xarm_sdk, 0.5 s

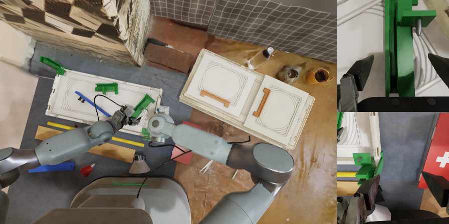R 277 -150 174, -12 4 -99, -15 -99 -2, 69. L 397 10 51, 37 -33 -87, -65 -76 1, 85. Camera 303 -199 1137, 9 2 -100, 0 -100 -2
right.set_servo_cartesian([277.4, -149.8, 174.1, -178.9, 7.0, -8.7])
right.set_gripper_position(578)
left.set_servo_cartesian([396.9, 9.7, 51.2, 179.3, -30.1, -40.6])
left.set_gripper_position(713)

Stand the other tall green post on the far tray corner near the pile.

right.set_servo_cartesian([277.3, -149.7, 174.0, -178.9, 7.0, -8.7])
right.set_gripper_position(580)
left.set_servo_cartesian([404.8, 6.2, 37.0, 179.8, -30.0, -40.9])
left.set_gripper_position(710)
